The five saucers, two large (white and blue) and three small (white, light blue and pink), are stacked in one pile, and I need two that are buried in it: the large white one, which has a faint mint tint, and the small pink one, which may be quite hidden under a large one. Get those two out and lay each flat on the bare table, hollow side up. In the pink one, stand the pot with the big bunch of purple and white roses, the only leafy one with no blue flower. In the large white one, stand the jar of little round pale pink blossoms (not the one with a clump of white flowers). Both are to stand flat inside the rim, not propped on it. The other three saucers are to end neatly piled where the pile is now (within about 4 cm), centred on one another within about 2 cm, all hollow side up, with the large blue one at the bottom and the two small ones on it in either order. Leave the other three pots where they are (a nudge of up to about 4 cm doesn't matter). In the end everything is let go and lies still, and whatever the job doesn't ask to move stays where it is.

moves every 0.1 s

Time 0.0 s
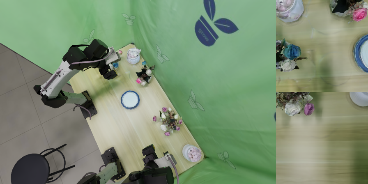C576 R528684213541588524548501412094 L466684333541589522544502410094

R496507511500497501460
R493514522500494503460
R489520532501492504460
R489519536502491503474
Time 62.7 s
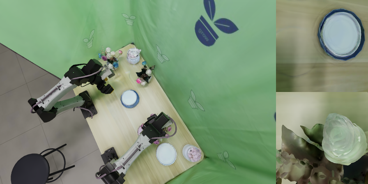C576 R534728252530594513546497411077 L458712315553585499551468420093

R474478485506502495490 L500502499
R467479481505502495490
R476477487506502494490
R479481488506502495490
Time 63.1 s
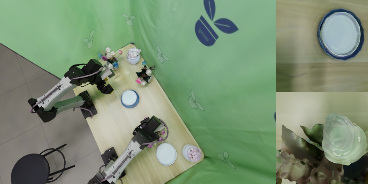C576 R523727247531594514547498412077 L458712315553585498550467420093

R481487487505503496490
R480489486504503497490
R484487489504503496490
R489486492504503496490
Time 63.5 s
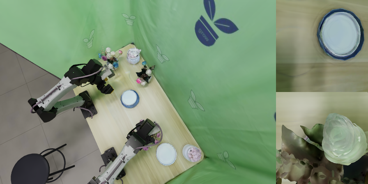C576 R517727244532594515547498412077 L458712315553585498550467420093

R494490495504503496490
R497494496504503497490
R499496497504502497490
R501494500505502496490
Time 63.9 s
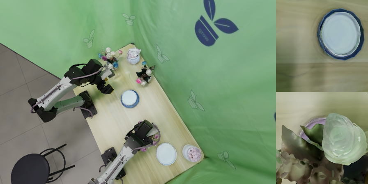C576 R514730242531594513547497412077 L458712315553585498550467420093

R501492501506502495490
R501492501506502495490
R501491501505502496490
R502491501504502497490
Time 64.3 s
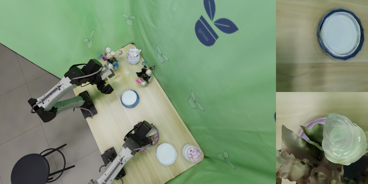C576 R514731241532594514547497412077 L458712315553585498550467420093

R502491502504502497490
R502491502504502497490
R502491502504502497490
R502491502504502497490
R502489502504502497490
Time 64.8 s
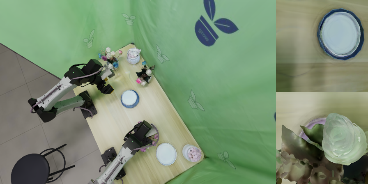C576 R514732241532594514547498412077 L458712315553585498550467420093

R502489502504502497490
R502490502503501498490
R502493501
R502496502
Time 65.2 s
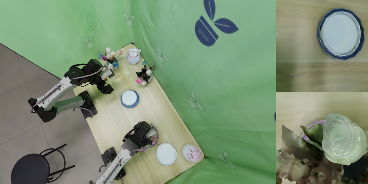C576 R514730241534593516546499411077 L458713315552585498550467420093

R502496502
R502496502
R502496502
R502496502
R502496502
R502496502
R501497501
hold
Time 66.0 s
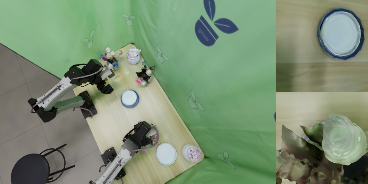C576 R514729242535592517546499411077 L458713315552585498550467420093

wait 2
R500503499
R500507499
R500510499
R500513499
R498517497
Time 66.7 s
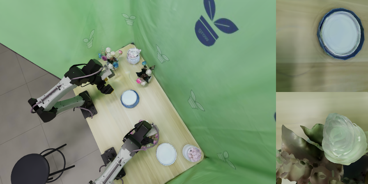C576 R516728244537591519546501411077 L458713315552585498550467420093

R498520496497500502490
R496521495496500503490
R495520494496500503490
R495519493496500503490
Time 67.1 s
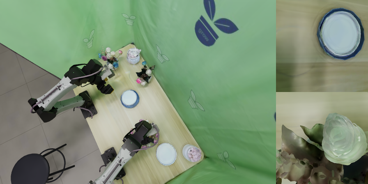C576 R516729244538590521546501411077 L458713315552585498550467420093

R495519492496500503490
R495518493496500503490
R495517493496500503490
R496514494496500503490
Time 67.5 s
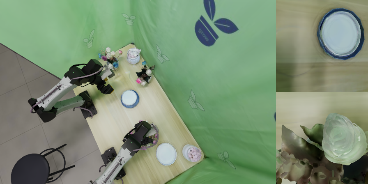C576 R515731243536591519546500411077 L458713315552585498550467420093

R498509497497500502490
R499506498
R500504499
R500502499
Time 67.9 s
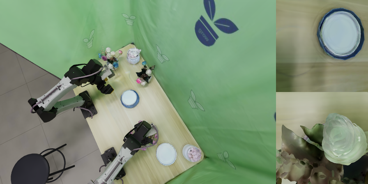C576 R515733243535592517546500411077 L458713315552585498550467420093

hold
hold
R500500500500500500518
R500499500500500500518
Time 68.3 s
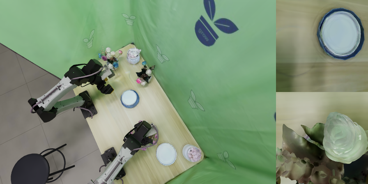C576 R515733243535592517545499411086 L458713315552585498550467420093

R500499500500500500514
hold
R494487498
R489474495
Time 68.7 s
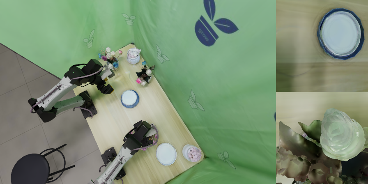C576 R514733241534593515545498411093 L458713315552585498550467420093

R484453493
R482433496505500497500
R496430492507502496500
R510437486507505495500
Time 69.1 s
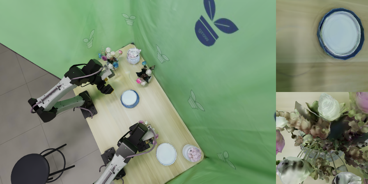C576 R510716237534593514545497411093 L458713315552585498550467420093

R525462483505506496500
R533482483503504497500
R535495485502502498500
R524496495
